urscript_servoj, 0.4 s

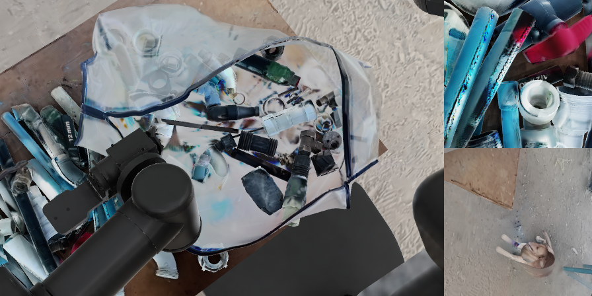R joints 23 -11 -31 -155 1 72 47, 366 -326 241, 78 24 -58, 28 -96 -2, 105. L joints -53 51 -91 -120 156 -82 67, 349 274 48, 5 21 -98, 99 10 7, 17. Camera 164 182 970, 17 -11 -98, -54 -84 0
servoj([0.4031, -0.1986, -0.5444, -2.7038, 0.0111, 1.2544, 0.8217]) # right
rq_move(0) # right
servoj([-0.9285, 0.8835, -1.5937, -2.0992, 2.7226, -1.4238, 1.1674]) # left
rq_move(213) # left

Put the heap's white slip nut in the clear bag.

servoj([-0.8809, 0.8741, -1.5598, -2.0766, 2.6648, -1.4045, 1.1998]) # left
rq_move(214) # left
